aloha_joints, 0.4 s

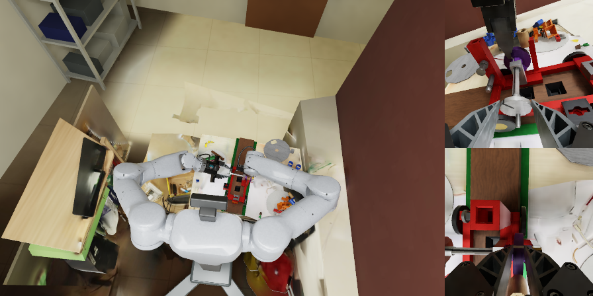R joints -10 -39 -15 -110 146 15 -66, 388 -157 97, 20 -3 -98, -10 -99 1, 11. L joints 32 -51 8 -82 -34 -15 -27, 390 -50 79, 6 -88 -48, -96 8 -28, 37. Camera -155 -47 1355, 48 3 -88, 10 -99 2
[0.556, -0.889, 0.131, -1.425, -0.596, -0.258, -0.480, 0.45, -0.182, -0.685, -0.266, -1.928, 2.549, 0.270, -1.158, 0.13]

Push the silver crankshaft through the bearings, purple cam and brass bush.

[0.559, -0.903, 0.131, -1.425, -0.594, -0.251, -0.470, 0.00, -0.181, -0.685, -0.266, -1.928, 2.549, 0.270, -1.158, 0.00]
